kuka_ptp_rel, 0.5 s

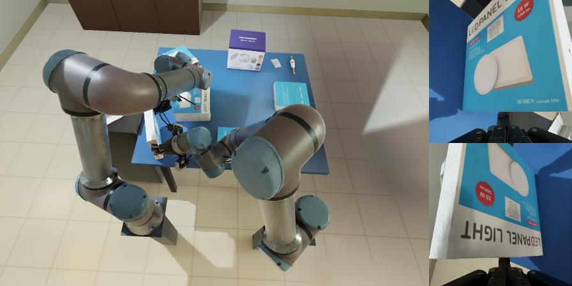R joints 135 -66 127 -189 -68 225, 252 283 94, 14 67 -73, 20 -74 -64, 0. L joints 67 -67 100 -83 -73 -51, 453 337 94, -46 52 -72, -20 73 65, 0. Camera -189 28 986, 49 1 -87, 5 -100 2

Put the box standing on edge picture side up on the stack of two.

R: PTP_REL {A1 -0.16, A2 -0.51, A3 -0.28, A4 0.82, A5 0.10, A6 -0.14}
R: GRIP(0.4)
L: PTP_REL {A1 -0.20, A2 -0.47, A3 0.03, A4 0.49, A5 -0.14, A6 -0.16}
L: GRIP(0.0)
